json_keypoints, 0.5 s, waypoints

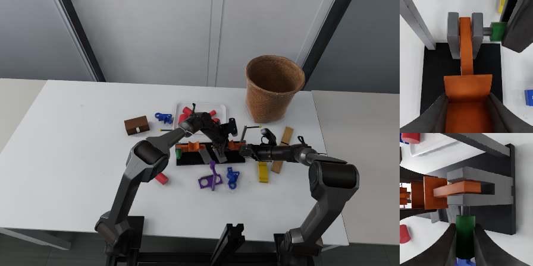R 349 -151 74, 28 72 -63, 7 -67 -74, 17. L 383 -76 71, 5 -53 -85, -99 -11 1, 37. Camera -141 24 937, 56 2 -83, 6 -100 2
{"right": {"points": [315.1, -238.0, 150.4, 347.5, -139.1, 88.0, 350.0, -163.9, 60.8]}, "left": {"points": [376.8, -12.2, 173.1, 355.2, -78.8, 71.6, 411.4, -72.6, 71.3]}}

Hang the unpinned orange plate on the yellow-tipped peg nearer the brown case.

{"right": {"points": [297.1, -240.1, 149.6, 328.1, -141.2, 86.7, 330.9, -164.3, 61.3]}, "left": {"points": [376.2, -12.3, 172.2, 372.4, -76.9, 70.6, 392.2, -74.6, 70.4]}}
